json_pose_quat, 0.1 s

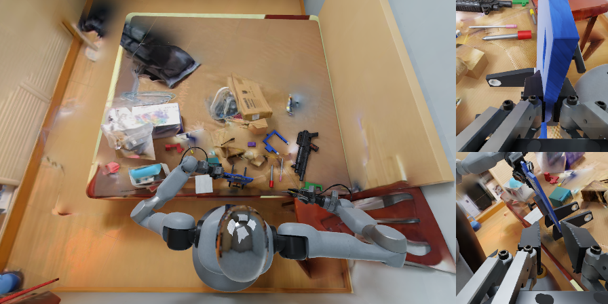R 244 -322 295, 26 94 -23, 82 -34 -47, 24. L 320 36 206, -10 -85 -51, -99 12 0, 8. Camera 68 44 1454, 32 2 -95, 8 -100 1
{"right": {"position": [0.244, -0.322, 0.295], "rotation": [0.487, -0.721, -0.305, -0.386], "gripper": 0.024}, "left": {"position": [0.320, 0.036, 0.206], "rotation": [0.370, 0.579, -0.649, 0.328], "gripper": 0.008}}

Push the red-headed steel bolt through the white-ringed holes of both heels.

{"right": {"gripper": 0.025}, "left": {"position": [0.322, 0.035, 0.207], "rotation": [0.370, 0.579, -0.646, 0.332], "gripper": 0.000}}
